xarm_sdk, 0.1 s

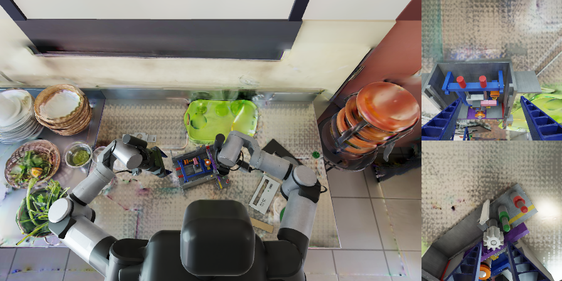R 389 -73 75, 1 1 -100, -96 30 0, 35. L 404 178 100, 13 -38 -92, 94 34 0, 77. Camera 44 -2 1171, 41 -2 -91, 0 -100 2
right.set_servo_cartesian([388.9, -73.3, 75.5, -179.8, 0.6, -107.2])
right.set_gripper_position(287)
left.set_servo_cartesian([404.5, 178.0, 99.7, -179.8, 23.6, 109.9])
left.set_gripper_position(636)

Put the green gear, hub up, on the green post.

right.set_servo_cartesian([390.9, -84.1, 97.2, -179.2, 0.0, -106.2])
right.set_gripper_position(281)
left.set_servo_cartesian([404.3, 178.2, 99.5, -179.7, 23.5, 110.0])
left.set_gripper_position(647)
